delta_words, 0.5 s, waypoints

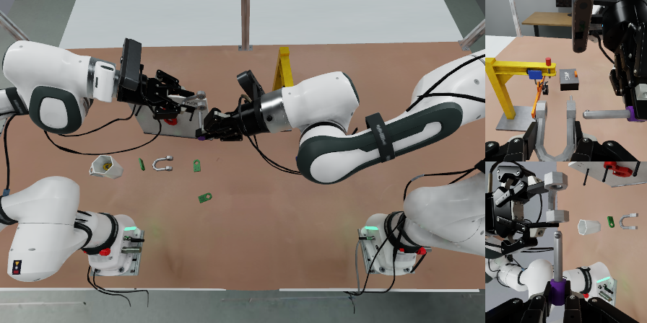R -107 502 265, -89 45 -5, 45 89 1, 18. L -148 506 366, 85 52 8, 10 -2 -99, 46. Camera 935, -1 93 36, 100 1 0

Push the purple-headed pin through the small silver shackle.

R right 3 up 3 away 12 tipnear 1 ccw 1 tipleft 1 close 18 L right 0 close 39
